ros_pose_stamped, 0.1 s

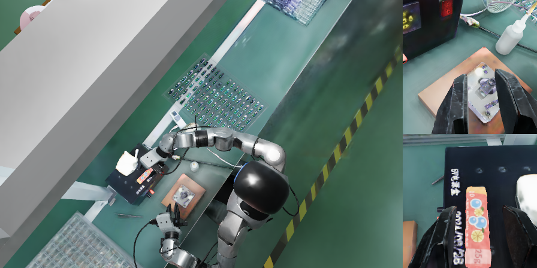R 361 162 154, 14 85 -50, 99 -16 0, 36. L 207 198 123, 54 -71 -44, -69 -68 26, 19. Camera 115 142 1213, 15 -21 -97, -81 -59 0
right_pose: {position: {x: 0.3614, y: 0.1620, z: 0.1542}, orientation: {x: -0.659, y: -0.564, z: -0.379, w: 0.323}}
right_gripper: {position: 0.0362}
left_pose: {position: {x: 0.2072, y: 0.1978, z: 0.1234}, orientation: {x: 0.808, y: -0.263, z: 0.433, w: 0.302}}
left_gripper: {position: 0.0192}

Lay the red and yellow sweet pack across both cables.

right_pose: {position: {x: 0.3612, y: 0.1623, z: 0.1422}, orientation: {x: -0.661, y: -0.563, z: -0.377, w: 0.322}}
right_gripper: {position: 0.0373}
left_pose: {position: {x: 0.2071, y: 0.1979, z: 0.1236}, orientation: {x: 0.808, y: -0.262, z: 0.433, w: 0.302}}
left_gripper: {position: 0.0202}
